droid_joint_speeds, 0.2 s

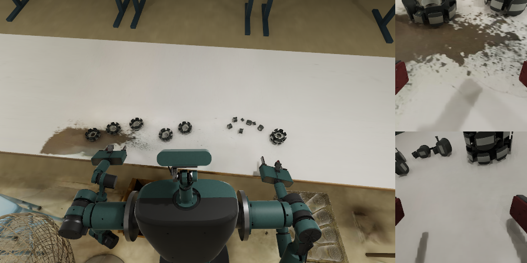R joints 80 -97 78 133 -21 -34 -154, 313 -424 47, 92 -1 -39, -13 -95 -28, 86. L joints -93 -86 118 -154 26 84 -16, 397 424 48, 79 1 -61, 1 -100 0, 86. Camera -111 -43 1155, 48 1 -88, -1 -100 -1

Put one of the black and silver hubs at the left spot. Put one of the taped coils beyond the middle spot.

[0.25, -0.07, -0.21, 0.20, -0.22, -0.60, 0.00, 0.46, -0.51, -0.07, 0.09, 0.07, -0.05, 0.68, -0.22, 0.46]
